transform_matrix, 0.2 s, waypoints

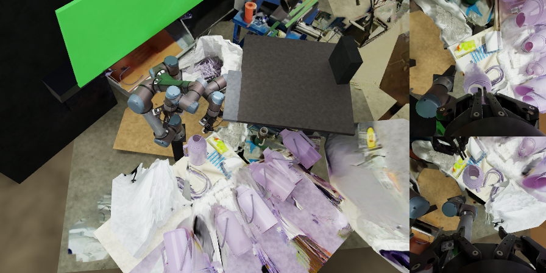R -27 -468 804, -22 -5 -97, -26 -96 11, 87. L 223 -478 665, -25 -25 -93, 23 -95 20, 7. Camera 122 -1442 2481, 4 45 -89, 100 -8 1
right matrix: 0.938 -0.264 -0.225 -0.027 -0.281 -0.959 -0.045 -0.468 -0.203 0.105 -0.973 0.804; gripper: 0.087
left matrix: 0.940 0.234 -0.250 0.223 0.170 -0.952 -0.254 -0.478 -0.297 0.196 -0.934 0.665; gripper: 0.007

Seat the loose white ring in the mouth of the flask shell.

right matrix: 0.938 -0.264 -0.225 -0.027 -0.280 -0.959 -0.045 -0.468 -0.204 0.105 -0.973 0.804
left matrix: 0.939 0.199 -0.282 0.193 0.138 -0.965 -0.223 -0.481 -0.316 0.171 -0.933 0.682; gripper: 0.000
